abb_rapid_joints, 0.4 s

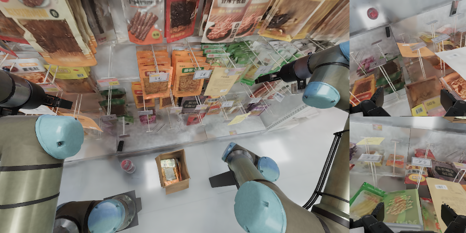R joints 45 -128 111 -96 -70 -42, 374 -420 854, 50 0 -87, -3 100 -2, 87. L joints 79 -121 105 -102 -83 14, 397 463 872, 46 5 -88, 33 91 23, 88. Camera 24 160 1314, 45 -20 -87, -25 -96 9
T_ROB_R: MoveAbsJ [45.3,-127.9,110.8,-95.8,-69.6,-41.6], vmax, fine, tool0;
T_ROB_R: g_MoveTo 87.5;
T_ROB_L: MoveAbsJ [78.7,-120.5,105.5,-102.1,-82.5,14.3], vmax, fine, tool0;
T_ROB_L: g_MoveTo 87.6;

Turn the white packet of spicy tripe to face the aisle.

T_ROB_L: MoveAbsJ [84.6,-115.1,99.6,-101.1,-83.2,39.9], vmax, fine, tool0;
